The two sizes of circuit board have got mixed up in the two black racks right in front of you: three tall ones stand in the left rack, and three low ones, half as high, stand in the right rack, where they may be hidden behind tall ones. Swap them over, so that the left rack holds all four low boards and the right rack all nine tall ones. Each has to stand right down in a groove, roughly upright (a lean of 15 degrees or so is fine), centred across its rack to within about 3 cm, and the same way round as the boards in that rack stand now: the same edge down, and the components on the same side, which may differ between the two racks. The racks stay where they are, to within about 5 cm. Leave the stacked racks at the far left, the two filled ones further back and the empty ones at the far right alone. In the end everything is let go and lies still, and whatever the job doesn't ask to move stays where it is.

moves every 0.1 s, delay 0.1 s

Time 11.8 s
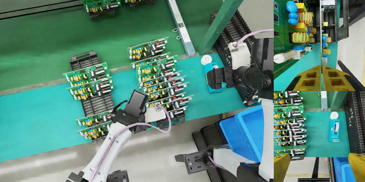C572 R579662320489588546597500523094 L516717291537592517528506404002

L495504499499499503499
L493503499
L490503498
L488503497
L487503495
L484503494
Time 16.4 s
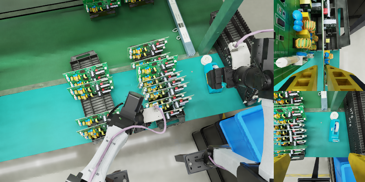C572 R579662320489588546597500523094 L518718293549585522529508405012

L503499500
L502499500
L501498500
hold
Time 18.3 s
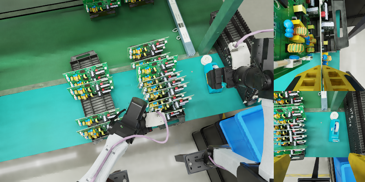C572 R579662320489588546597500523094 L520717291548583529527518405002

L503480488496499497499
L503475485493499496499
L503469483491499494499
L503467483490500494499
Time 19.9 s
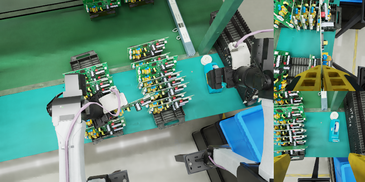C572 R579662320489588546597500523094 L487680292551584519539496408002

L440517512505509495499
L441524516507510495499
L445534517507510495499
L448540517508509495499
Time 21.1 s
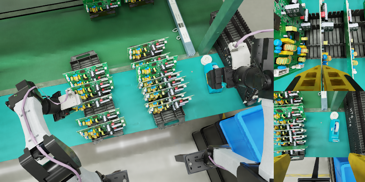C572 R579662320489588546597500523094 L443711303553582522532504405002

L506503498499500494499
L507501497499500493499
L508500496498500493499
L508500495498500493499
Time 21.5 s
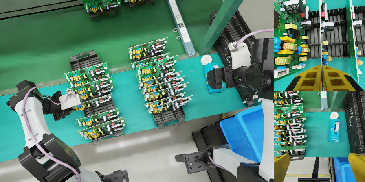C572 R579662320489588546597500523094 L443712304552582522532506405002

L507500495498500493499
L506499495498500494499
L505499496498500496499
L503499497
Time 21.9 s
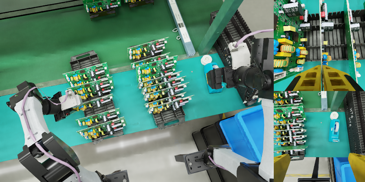C572 R579662320489588546597500523094 L444713304556580522532504405002

L502499498
hold
hold
hold
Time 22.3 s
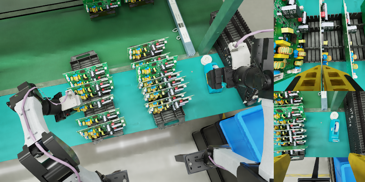C572 R579662320489588546597500523094 L445713303558579521532502405002

hold
L499502498500499500499
L499505496
L499506496499498499499
L497505498
L497504501
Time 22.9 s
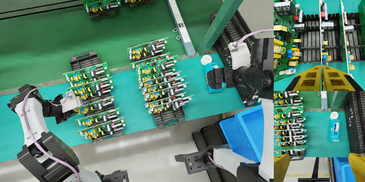C572 R579662320489588546597500523094 L445714301559578519532499405002

L497506502501499500499
L497506503500500500499
L497507504
L497508504500500500499
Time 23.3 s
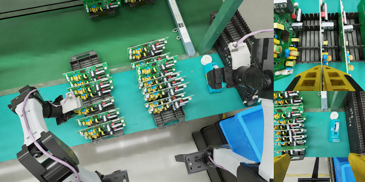C572 R579662320489588546597500523094 L445715300560578519533498406002

L496507504
L497508504500500500499
L497509504
L500500500
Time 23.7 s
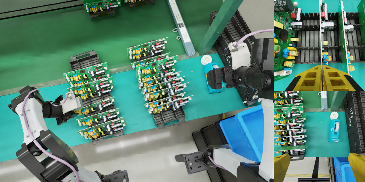C572 R579662320489588546597500523094 L445716300561577519534496406002

L500500500500500500499
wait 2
L501503502501501500499
L503507504503502499499
L504508505504502499499
L504510506504502499499
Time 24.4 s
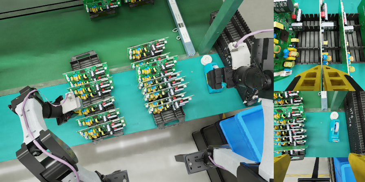C572 R579662320489588546597500523094 L446716300562576519534497406002

L504510507503501500499
L503509508
L504509509
L505509509
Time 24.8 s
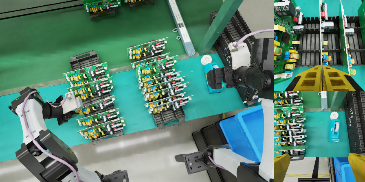C572 R579662320489588546597500523094 L447716301564574522534498406002

L506509511501502502499
L506509511501502502499
L507509512501502502499
L507508512501502503499
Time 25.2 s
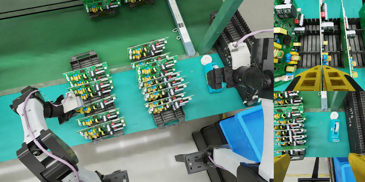C572 R579662320489588546597500523094 L447716302564574522534498406002

L507508512501502503499
L506507511
L504508508500500505499
L504509506499500508499
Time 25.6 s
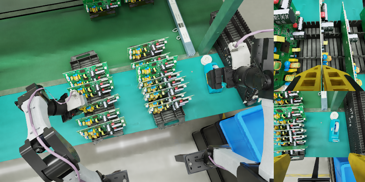C572 R579662320489588546597500523094 L450717304564574520532498405002

L504510505500500508499
L505510504499501510499
L505511502498501511499
L504511502497501511499
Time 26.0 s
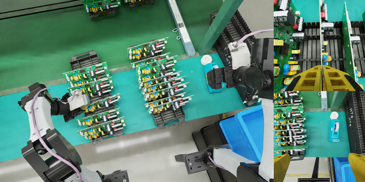C572 R579662320489588546597500523094 L452717304562576521534498406002

L503511502497501511499
L501511501497500510499
L501510501496500511499
L500510501496500511499
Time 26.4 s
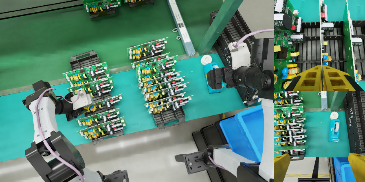C572 R579662320489588546597500523094 L454718304557580520534499406002

L500509501496500510499
L498509501497500509499
L496510500497500508499
L495510499498501508499
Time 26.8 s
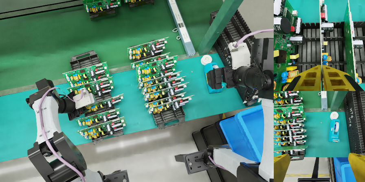C572 R579662320489588546597500523094 L455718305555581519534499406002

L495509499498501508499
L500500500500500500499
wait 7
L496500499500501502499
L492500498499501503499
L487500496
L484500495
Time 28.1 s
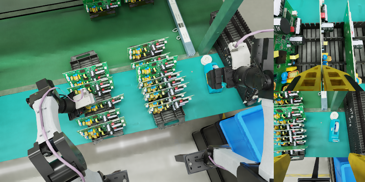C572 R579662320489588546597500523094 L455718305555581519533499406002

L484500495
L483500494499501503499
L485500495499501503499
L484500495499501503499
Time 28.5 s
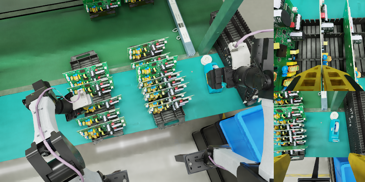C572 R579662320489588546597500523094 L453718304556581519533499406002

L486500496499501503499
L488500496499501503499
L488500496499501503499
L492500498499501503499
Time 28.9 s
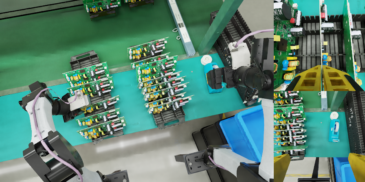C572 R579662320489588546597500523094 L450718303556581519533499406002

L495500499499501503499
L496500499499501503499
L496500499499501503499
L496500499499501503499
L496500499499501503499
L496500499499501503499
L496500499499501503499
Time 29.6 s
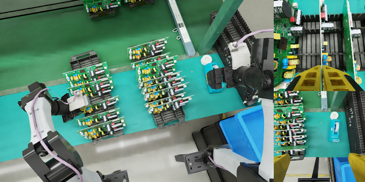C572 R579662320489588546597500523094 L450718303556581519533499406002

L496500499499501503499
L497500500
L498500500
hold
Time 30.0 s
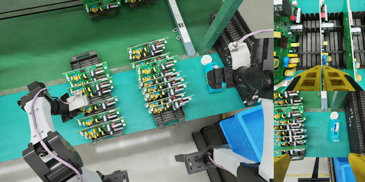C572 R579662320489588546597500523094 L449718303555582518533499405002

hold
hold
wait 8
L499501500500500501517
L499501500500500501517
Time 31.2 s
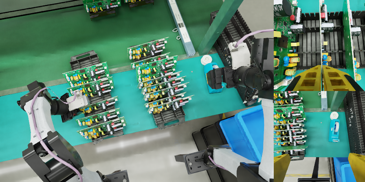C572 R579662320489588546597500523094 L449718303554582518533499405002

L500501500500500500512
L501499502
L502499502
L502499502
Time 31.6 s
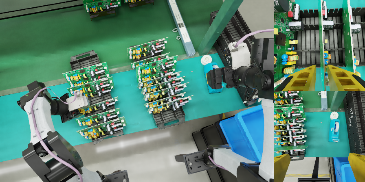C572 R579662320489588546597500523094 L448718302553583516532498405017

L501495502502499499500
L501491503504499500500
L501486503505499501500
L502482503507500502500
L501474504509500504500
L501468504511500505500
L507463499511499507523
L513461494509499508523
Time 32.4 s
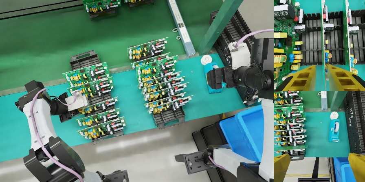C572 R579662320489588546597500523094 L448713303549584521532505405023

L524461485507499509512
L531465478503498509500
L533472473499497508500
L531477472497496508500
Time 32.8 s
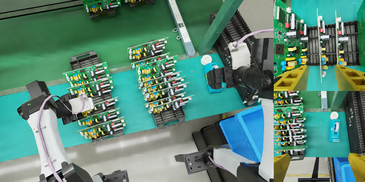C572 R579662320489588546597500523094 L455700299542586529529517406040

L520487479497495506500
L521491478496495506500
L523492476495495507500
L520493480496496506500
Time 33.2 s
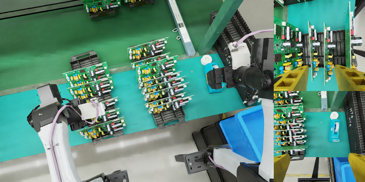C572 R579662320489588546597500523094 L464694293536589528529518406040

L520493479496495506500
L520496479495495506500
L521502479493495506500
L520504481493496506500
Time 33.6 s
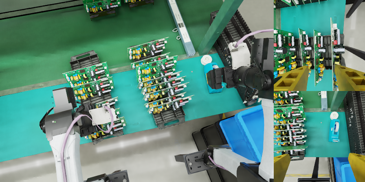C572 R579662320489588546597500523094 L472691287531592524527516405040

L512510486491495505500
L507515491490495504500
L501520497489495503500
L498523501489495501500
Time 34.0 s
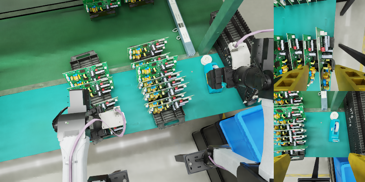C572 R579662320489588546597500523094 L478692283528595517527509404040

L496519502491496501500
L497515502493497501500
L498512502495498501500
L498512502495498501500
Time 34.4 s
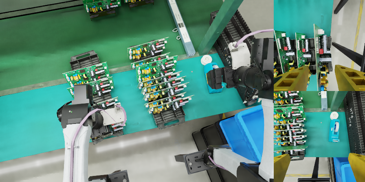C572 R579662320489588546597500523094 L478699283527596505529497404040

L498509501497498501500
L498508501497498501500
L498508501497499501500
L498510501496499501500
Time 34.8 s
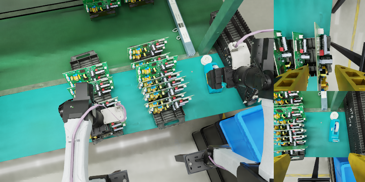C572 R579662320489588546597500523094 L478702283528596501529492405040

L498510501497499501500
L498506501
L498503500
L498503500
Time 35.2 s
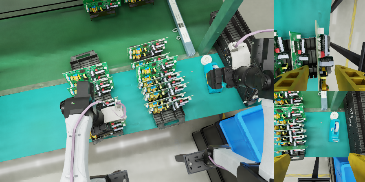C572 R579662320489588546597500523094 L478704283528596497529489405040

L498503500
L498503500
L498503500
L498502501
L499501502
hold
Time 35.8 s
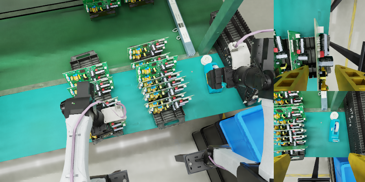C572 R579662320489588546597500523094 L477704283527596497529488405040

hold
hold
hold
hold
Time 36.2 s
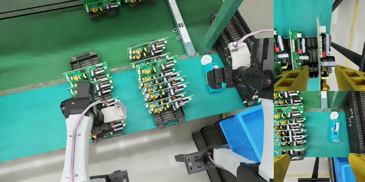C572 R579662320489588546597500523094 L477705284527596497530489405040

hold
L500499499500500500460
L500499499500500500460
L500499499500500500482
hold
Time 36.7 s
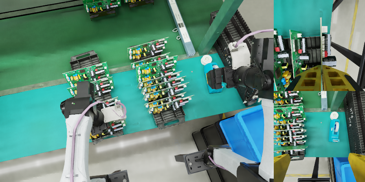C572 R579662320489588546597500523094 L477705284527596498530489405002

hold
hold
L501494498503500500499
L501489497506500500499
R502500500 L502479496510500501499
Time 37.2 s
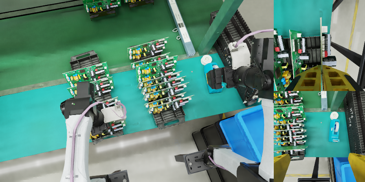C572 R579662320489588546597500523094 L477704283526596499530490405002

R504500500500501500500 L503472496513500501499
R507500500500503500500 L516470496512503502499
R511500501500505500500 L530471497509506503499
R515500501500506500500 L550475499503509503499
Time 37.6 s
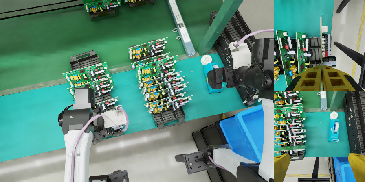C572 R580662320490588546598500522094 L480697281525596510528503404002

R518500500500507500500 L562476504500509504499
R520500500500508500500 L571480509498506504499
R520500500500508500500 L574486513496501505499
R519500499500508500500 L575491516496495505499
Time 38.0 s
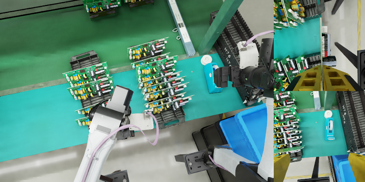C572 R585662320494588547599500513094 L502690280522597506510504401002

R519500499500508500500 L576493519497491505499
R517500498500507500500 L576496522498488504499
R516500498500506500500 L576498524499486504499
R512500499500505500500 L573503527501484503499
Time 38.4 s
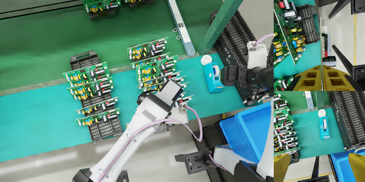C572 R591662319498588547600500505094 L529689284517599501511500401002

R508500499500504500500 L570506528502484502499
R504500499 L556510529503484501499
R503500500 L544513531503486501499
R503500500 L523515528502489501499
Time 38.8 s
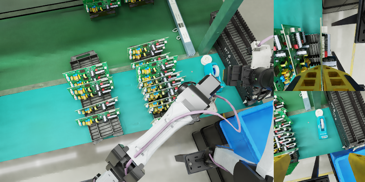C572 R593662319499588547600500502094 L553693292516599504522501402002

R503500500 L509515526502493501499
R502500500 L499514521502495501499
L497513520502497500499
L498510517502498500499
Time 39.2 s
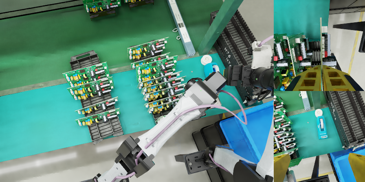C572 R594662319499588547600500501094 L556697297514599505528501404002

L501509513
L503506511
L503506510
L503506510
L503506510
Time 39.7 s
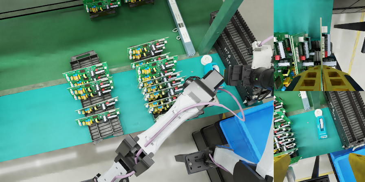C572 R594662319500588547600500501094 L556698298513599505529501404002

L502505509
L501502507
L501498505
L501496502
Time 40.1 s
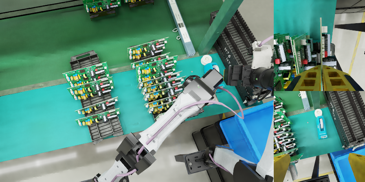C572 R594662319500588547600500501094 L556700300513599506529502404002

L501496501
L501497500
L501497500
hold
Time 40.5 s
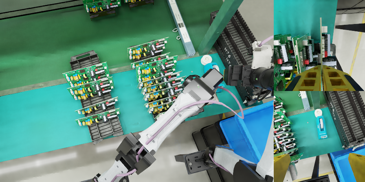C572 R594662319500588547600500501094 L556700300513599507529503404002

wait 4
L499502499
L499504499
L500506499499500501499
L500508499
L499509499498500502499
L500511499498500502499
L500513499498500503499
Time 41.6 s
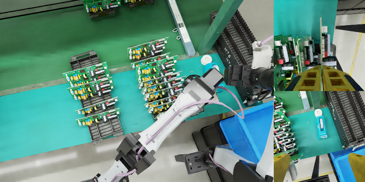C572 R594662319500588547600500501094 L556700301514599507529503404002

L499513499497500503499
L499512499498500503499
L500511499498500502499
L499511499498500502499
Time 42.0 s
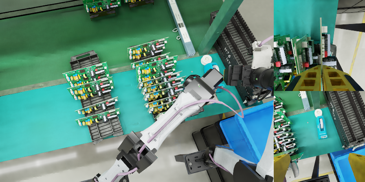C572 R594662319500588547600500501094 L556702301512599506529502404002

L500513499497500502499
L500515499497500503499
L500516499497500503499
L500518499497500503499
L500500500500500500499
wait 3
L498503499500501501499
L497508497499501502499
L496509496
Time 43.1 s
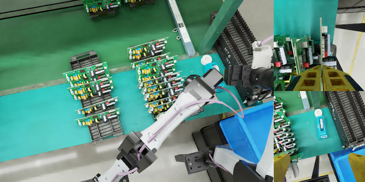C572 R594662319500588547600500501094 L557702301512599506529502404002

L495509494499501503499
L494509494498501503499
L493509493498501504499
L492508491497500505499
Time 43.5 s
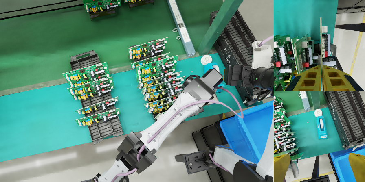C572 R594662319500588547600500501094 L556702301513599506529502404002

L491508490497500505499
L490508489497500505499
L489508488497500504499
L488508487497500504499
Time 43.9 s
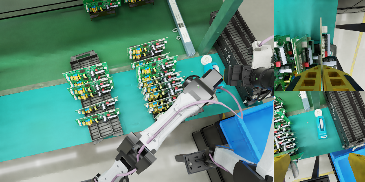C572 R594662319500588547600500501094 L556702301513599507529503404002

L487508486497500505499
L486508485496500505499
L485508484496500506499
L480509486496501504499
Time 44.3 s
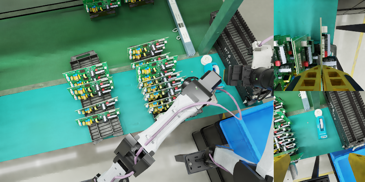C572 R594662319500588547600500501094 L556702300515599508529504404002

L476510487497501502499
L477510487496501502499
L479509492497500500499
L483507494498500499499
